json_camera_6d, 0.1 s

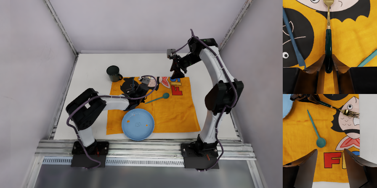R 176 -120 803, -73 32 61, 2 -88 48, 54. L 1 5 930, 24 -35 91, 93 34 -12, 13. Camera 850, 0 -49 -87
{"right": {"position": [0.176, -0.120, 0.803], "rotation": [-0.683, -0.365, -0.633, 0.020, -0.876, 0.483], "gripper": 0.054}, "left": {"position": [0.001, 0.005, 0.930], "rotation": [0.265, -0.874, -0.407, 0.934, 0.338, -0.119], "gripper": 0.013}}

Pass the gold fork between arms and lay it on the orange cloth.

{"right": {"position": [0.161, -0.116, 0.807], "rotation": [-0.688, -0.378, -0.620, 0.022, -0.864, 0.502], "gripper": 0.054}, "left": {"position": [0.015, -0.032, 0.898], "rotation": [0.312, -0.797, -0.517, 0.827, 0.496, -0.264], "gripper": 0.000}}
